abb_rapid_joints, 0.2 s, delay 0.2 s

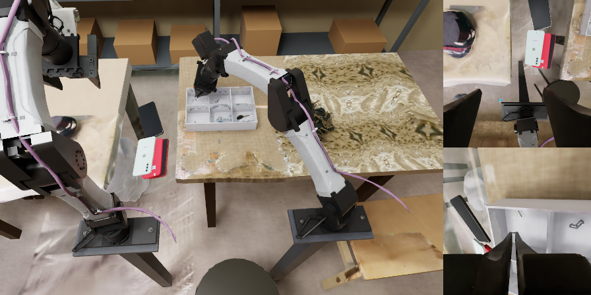R joints 35 146 134 -44 -1 46, 476 74 53, 44 33 -83, -8 -91 -41, 4. L joints 11 86 111 -87 4 9, 278 348 304, 47 2 -88, 2 -100 -1, 87. Camera -240 40 777, 55 -4 -83, -6 -100 1
T_ROB_R: MoveAbsJ [35.2,145.9,133.9,-44.3,-1.0,45.8], vmax, fine, tool0;
T_ROB_R: g_MoveTo 4.3;
T_ROB_L: MoveAbsJ [11.2,86.0,110.5,-86.8,4.3,9.2], vmax, fine, tool0;
T_ROB_L: g_MoveTo 86.8;

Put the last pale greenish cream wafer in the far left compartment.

T_ROB_R: MoveAbsJ [35.2,144.9,130.4,-38.6,-1.7,44.9], vmax, fine, tool0;
T_ROB_R: g_MoveTo 0.0;
T_ROB_L: g_MoveTo 87.0;
